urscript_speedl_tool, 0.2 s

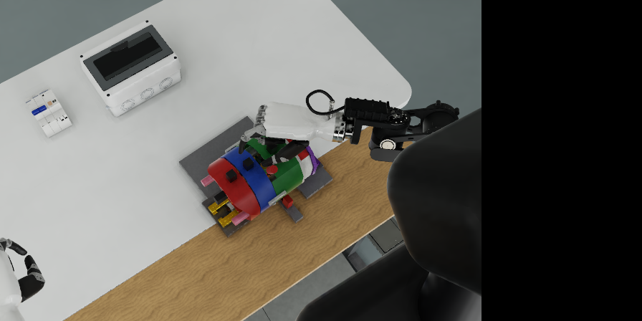R 25 946 446, -51 44 -73, -75 -64 14, 50, tips -114 107 152, -126 177 164, -106 114 121, -122 112 104, -143 110 95. L -343 883 244, 30 61 73, -66 -42 62, 3, tips 48 122 185, 51 163 195, 52 125 145, 71 130 131, 93 133 126. Camera 1173, 0 91 42, 100 0 0

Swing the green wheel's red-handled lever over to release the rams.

speedl(in_tool([0.041, -0.055, 0.064, 0.01, 0.01, 0.01]), a=5) # right
rq_move(100) # right
set_thumb([0.000, 0.000, 0.000]) # right
set_index([0.000, 0.000, 0.000]) # right
set_middle([0.000, 0.000, 0.000]) # right
set_ring([0.000, 0.000, 0.000]) # right
set_little([0.000, 0.000, 0.000]) # right
speedl(in_tool([0.000, 0.000, 0.000, 0.00, 0.00, 0.00]), a=5) # left
rq_move(249) # left
set_thumb([0.000, 0.000, 0.000]) # left
set_index([0.000, 0.000, 0.000]) # left
set_middle([0.000, 0.000, 0.000]) # left
set_ring([0.000, 0.000, 0.000]) # left
set_little([0.000, 0.000, 0.000]) # left
